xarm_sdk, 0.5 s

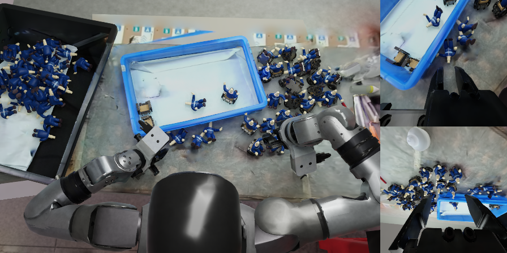R 225 -190 133, 23 9 -97, -35 94 1, 63. L 210 90 48, 48 -46 -75, -73 -68 -5, 20. Camera -13 6 899, 31 2 -95, 4 -100 0
right.set_servo_cartesian([224.9, -190.1, 133.0, 179.6, 14.2, -159.4])
right.set_gripper_position(654)
left.set_servo_cartesian([210.0, 90.4, 48.1, -175.9, -41.3, -49.7])
left.set_gripper_position(212)

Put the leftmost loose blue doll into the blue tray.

right.set_servo_cartesian([224.7, -190.0, 132.9, 179.5, 14.1, -159.3])
right.set_gripper_position(663)
left.set_servo_cartesian([208.5, 89.5, 43.2, -176.2, -40.2, -47.9])
left.set_gripper_position(209)
